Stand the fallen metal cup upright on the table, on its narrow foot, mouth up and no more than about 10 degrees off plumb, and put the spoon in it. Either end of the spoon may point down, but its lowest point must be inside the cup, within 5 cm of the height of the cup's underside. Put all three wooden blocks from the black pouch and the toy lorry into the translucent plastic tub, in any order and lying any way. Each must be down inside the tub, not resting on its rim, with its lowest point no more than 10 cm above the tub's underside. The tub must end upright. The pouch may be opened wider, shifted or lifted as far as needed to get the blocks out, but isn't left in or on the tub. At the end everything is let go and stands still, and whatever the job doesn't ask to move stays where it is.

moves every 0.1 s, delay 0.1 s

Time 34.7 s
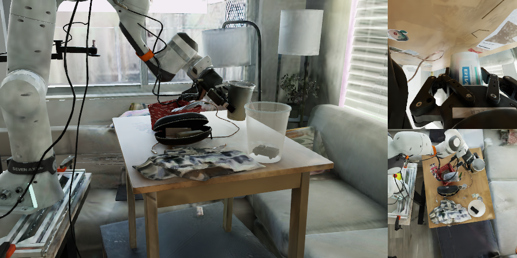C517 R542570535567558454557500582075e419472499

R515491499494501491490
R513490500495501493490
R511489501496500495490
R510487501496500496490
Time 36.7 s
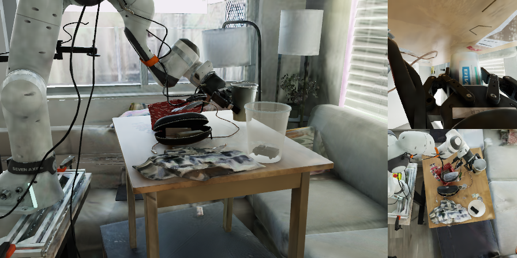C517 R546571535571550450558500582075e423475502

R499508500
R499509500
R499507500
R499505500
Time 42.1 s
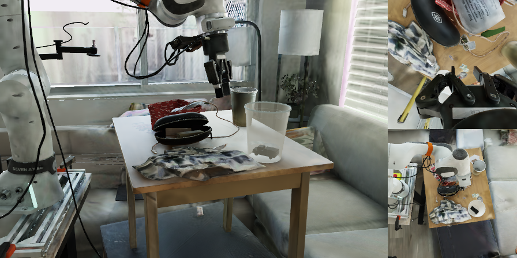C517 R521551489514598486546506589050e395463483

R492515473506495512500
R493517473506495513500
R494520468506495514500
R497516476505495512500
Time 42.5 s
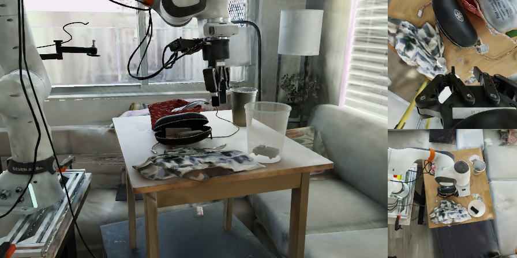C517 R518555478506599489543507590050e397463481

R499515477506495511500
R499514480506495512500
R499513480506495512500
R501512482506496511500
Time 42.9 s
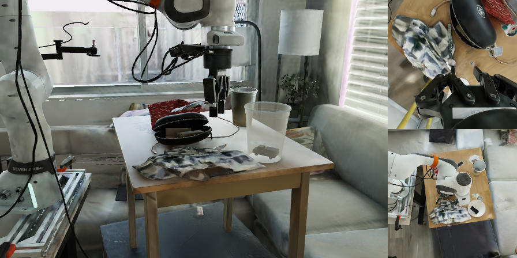C517 R516559470499600492540508591050e400464481

R502510486505496510500
R504507494505497508500
R504505497505497507500
R503504498505497506500
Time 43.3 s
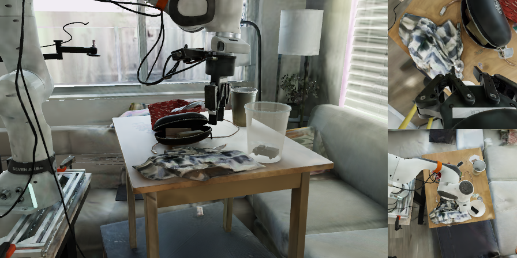C517 R515562464493600494538508592050e404465480

R503504497504497506500
R502504496504497506500
R502505496505497506500
R502505496505497507500
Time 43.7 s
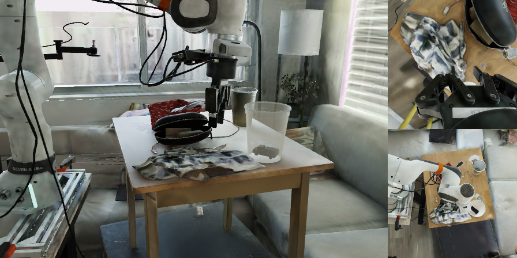C517 R515563462492599494538508592050e405465480

R503504498505497506500
R504503501504497505500
R505501504504498505500
R504501505504498504500
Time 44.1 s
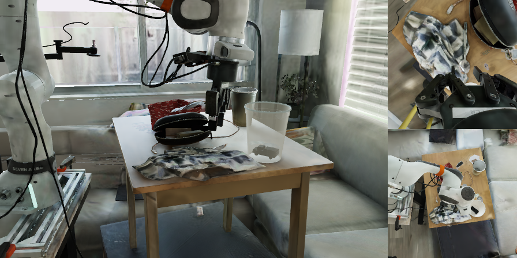C517 R515564460490599495537508593050e407465479

R504500505504498504500
R504500505504498504500
R504500504503498503500
R504500503
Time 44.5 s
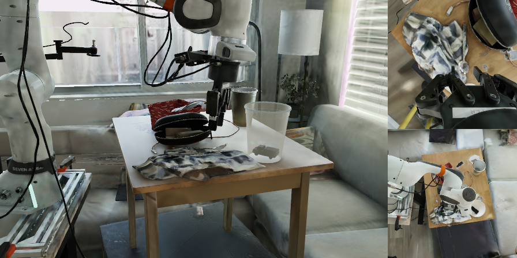C517 R515564460487599498535507593050e408466479

R503501502
hold
hold
R498499500
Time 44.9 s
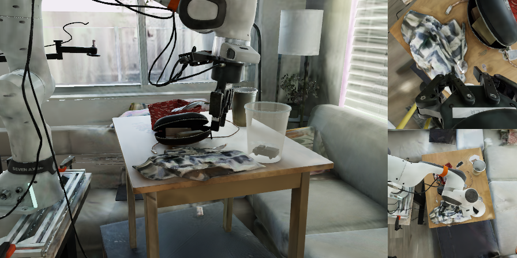C517 R516565461486599498534506594050e410467479

R498499500
R498499500
R498499500
R498499500
R498499500
R498499500
R498499500
R498510501503501499500
R498520501507501499500
R498521500507501499500
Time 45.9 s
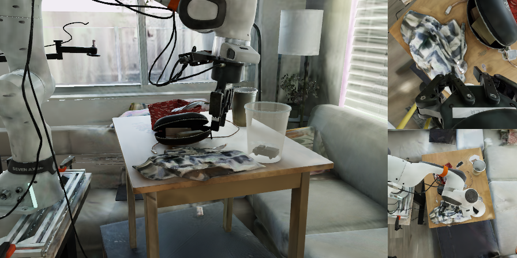C517 R515566462486599501535504594050e411467479

R501524498505501498500
R503525498504501497500
R504525500504501497500
R504523499503501498500
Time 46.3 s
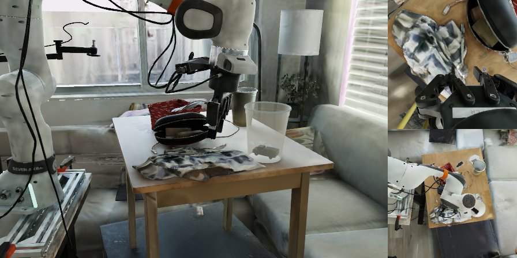C517 R514571462486599507536498593050e411467478

R505520498
R505518498
R506517498
R505517498
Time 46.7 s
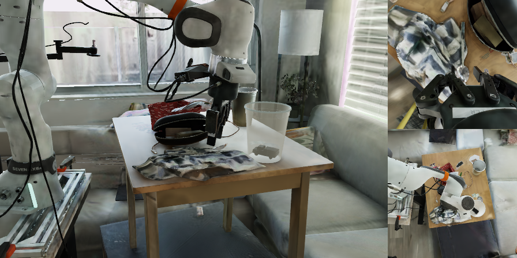C517 R514575462486599509536497593050e412467478

R505517498
R505515498
R505512498
R505509498
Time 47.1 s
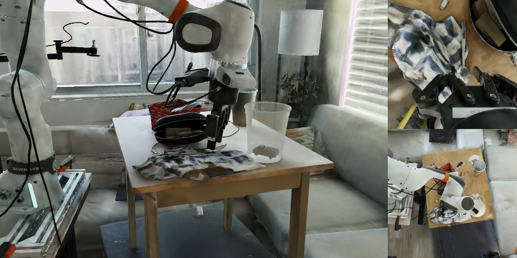C517 R514577462486599509536497593050e413468478

R505508498
R505507498
R504506498
R502505498
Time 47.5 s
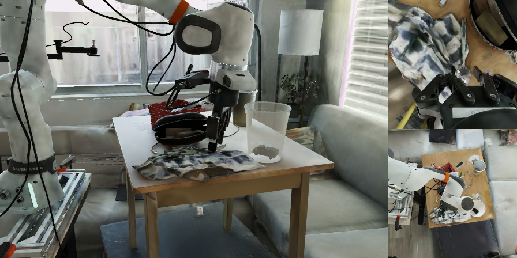C517 R515578462487599509537497593050e414468478

R502503498
R501501499
hold
hold
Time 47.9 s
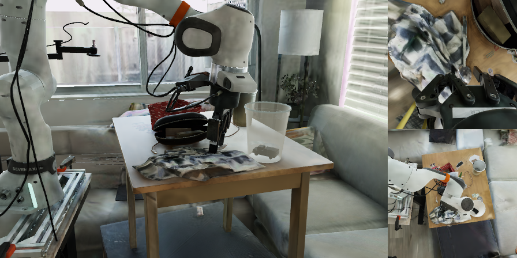C517 R516579461488599509537496593050e414468478

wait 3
R500500501500499500460
R500500501500499500460
R500500501500500500460
R500500502500500500463
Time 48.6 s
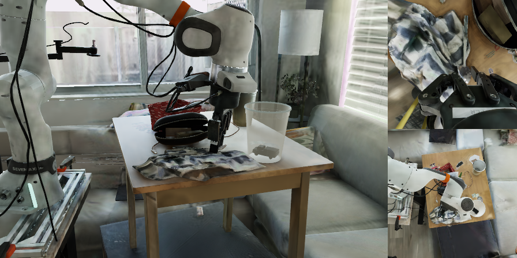C517 R515579461488599509536496593036e414468478

R500500502500500500464
R500500502500500500464
R500500501500500500464
hold
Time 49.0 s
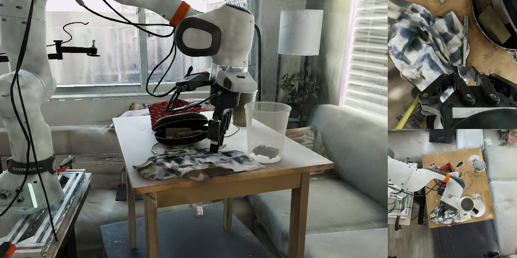C517 R516579461488599509536496593036e414468478

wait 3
R499489497
R499478495
R503461495499501497490
R506446495497501495490
R511431498495501491490
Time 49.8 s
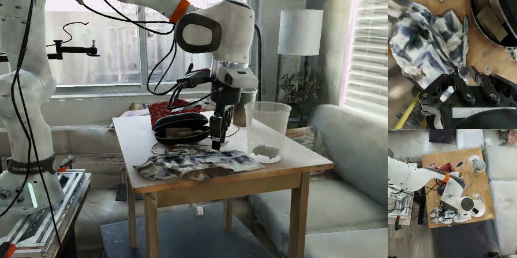C517 R518573461492599508536495593036e411467478

R515423501493502488490
R518422511490502485490
R519424519489503484490
R522432531489503482490
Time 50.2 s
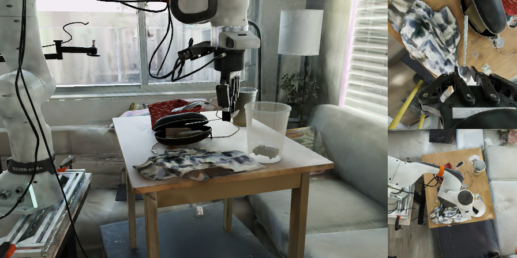C517 R525552463507600502535495593036e404465479

R524439538488504481490
R521452539489504482490
R517463537491504484490
R513470534492503486490
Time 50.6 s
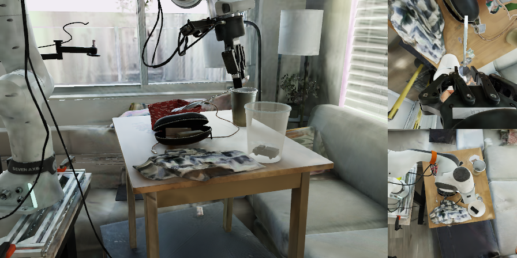C517 R533536477526596493536497593036e397463481

R507480521494503490490
R506482522493503490490
R507482525493503489490
R509480533492503488490
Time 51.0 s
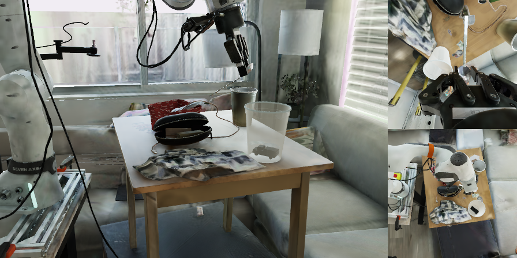C517 R538532486536593488537498593036e395463483

R505483526494503490490
R505483527494503490490
R507483528494503488490
R509482534493503487490
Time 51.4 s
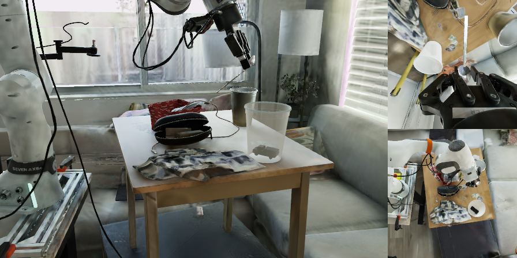C517 R541528496544588483538498593036e395463484

R505486526495502490490
R506487528494502489490
R509486529494503487490
R512486536493503486490
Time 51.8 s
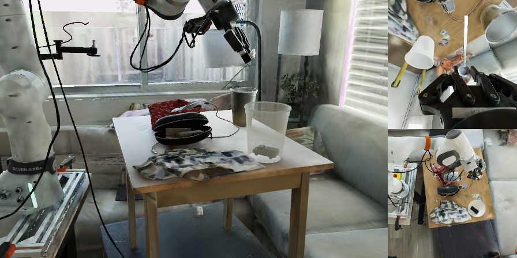C517 R543525507554582479538499592036e395463486

R510489528495503489490
R512489530494503488490
R515486529494503487490
R516484532494502486490
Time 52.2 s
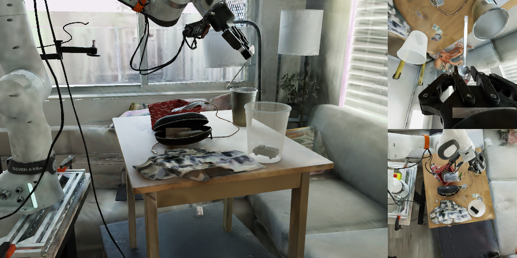C517 R545523517562574473540500592036e396463488

R516485529495502487490
R515484524495502487490
R515484519494503487490
R513484515495503488490
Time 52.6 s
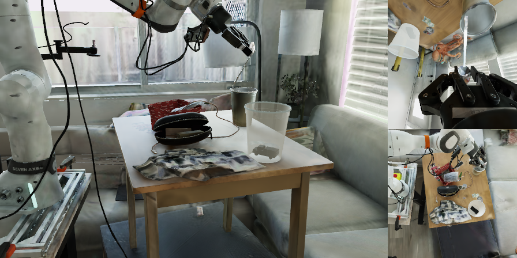C517 R547521526570565470539500592036e398464489

R511485512495503489490
R510486509495503491490
R508487505496503493490
R507486504497503493490
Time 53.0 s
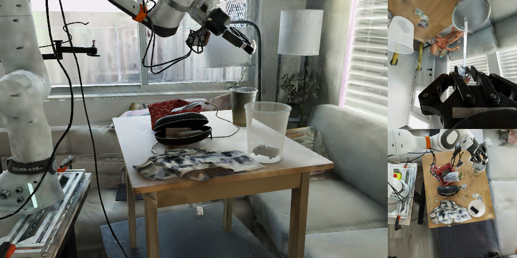C517 R549520530575558468539499592036e400464490

R508486505497503493490
R508485506496503492490
R507486506496503492490
R507487504497503494490
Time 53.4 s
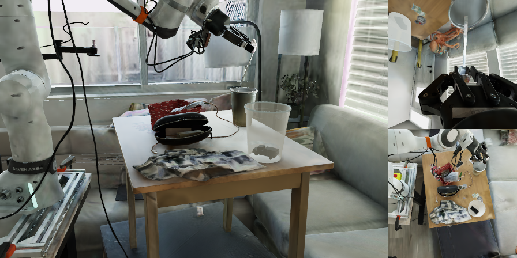C517 R550519532577554467540499592036e400464491

R506488502497503495490
R506488500498503496490
R505488499498503497490
R505489499498503497490
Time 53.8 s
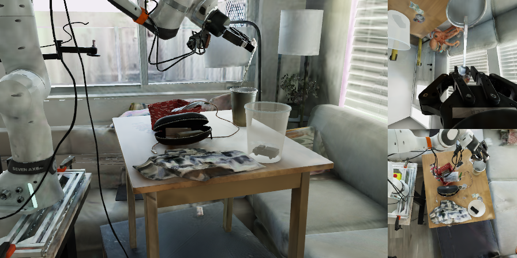C517 R550519532578553466540499592036e401464491

R505489499498503497490
R504491500499502497490
R503495500
R502498499
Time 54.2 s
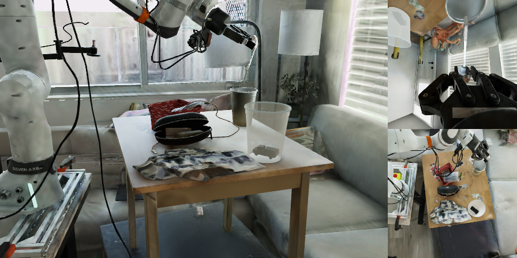C517 R551516532578551464542499591036e402465492

hold
hold
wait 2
R498512500
R497524501
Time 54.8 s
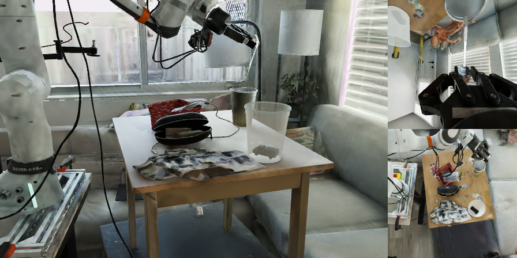C517 R551516532579550464543499591036e403465492

R495539501
R493548501
R492549501
R491548502
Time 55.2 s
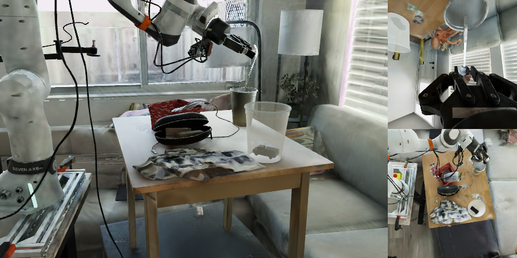C517 R551528533578550462544500590036e405466493

R491544502
R491539503
R492533503
R493528503
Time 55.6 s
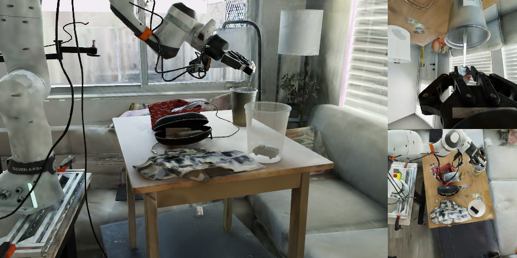C517 R550539533578549462544500590036e408467493

R493523503
R494518503
R494516503
R494514503
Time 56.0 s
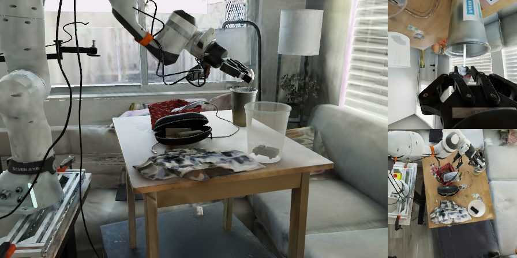C517 R549544533578549462544500590036e410467494

R493515503
R493515503
R493515503
R493514502
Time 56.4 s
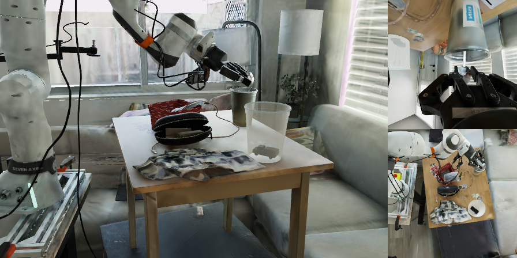C517 R549547533578549462544500590036e411467494

R494511502
R494508502
R494506502
R494505502
